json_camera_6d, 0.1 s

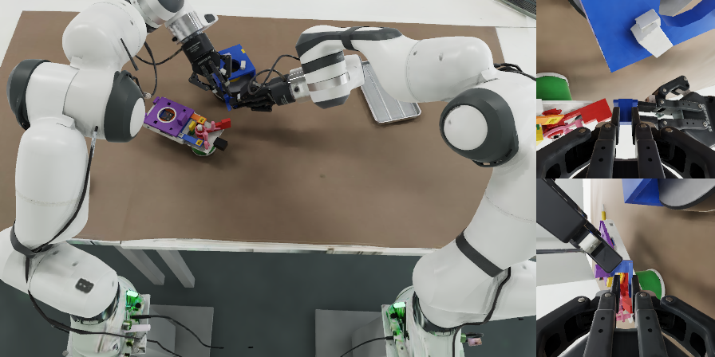R -89 -205 1130, -93 19 32, 37 34 86, 15. L -117 -230 1131, 50 82 28, 87 -46 -20, 16. Camera 1031, 2 -44 -90
{"right": {"position": [-0.089, -0.205, 1.130], "rotation": [-0.049, -0.920, 0.388, 0.370, 0.344, 0.863], "gripper": 0.015}, "left": {"position": [-0.117, -0.230, 1.131], "rotation": [0.032, -0.344, 0.938, 0.868, -0.456, -0.196], "gripper": 0.016}}

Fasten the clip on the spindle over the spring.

{"right": {"position": [-0.088, -0.205, 1.133], "rotation": [-0.046, -0.921, 0.388, 0.372, 0.344, 0.862], "gripper": 0.015}, "left": {"position": [-0.117, -0.232, 1.132], "rotation": [0.030, -0.347, 0.937, 0.870, -0.453, -0.195], "gripper": 0.001}}
